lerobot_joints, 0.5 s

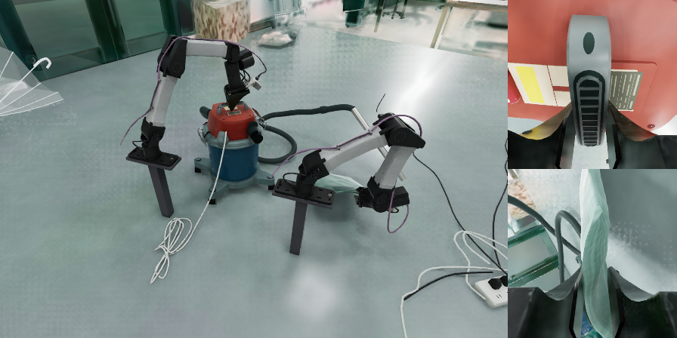R joints -67 150 51 26 -56 26, 249 -511 175, 83 18 -53, -54 -2 -84, 23. L joints -32 118 105 -70 4 21, 338 102 441, 8 -13 -99, -80 -60 1, 28. Camera -770 -395 1040, 74 26 -62, 33 -94 0
{"right_j1.pos": -66.8, "right_j2.pos": 149.5, "right_j3.pos": 50.6, "right_j4.pos": 25.9, "right_j5.pos": -56.4, "right_j6.pos": 25.7, "right_grip.pos": 26, "left_j1.pos": -31.6, "left_j2.pos": 118.0, "left_j3.pos": 105.3, "left_j4.pos": -69.6, "left_j5.pos": 4.1, "left_j6.pos": 21.5, "left_grip.pos": 32}

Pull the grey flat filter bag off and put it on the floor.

{"right_j1.pos": -72.1, "right_j2.pos": 173.2, "right_j3.pos": 68.0, "right_j4.pos": 42.4, "right_j5.pos": -70.3, "right_j6.pos": 29.3, "right_grip.pos": 0, "left_j1.pos": -31.6, "left_j2.pos": 118.0, "left_j3.pos": 105.3, "left_j4.pos": -69.6, "left_j5.pos": 4.1, "left_j6.pos": 21.5, "left_grip.pos": 0}
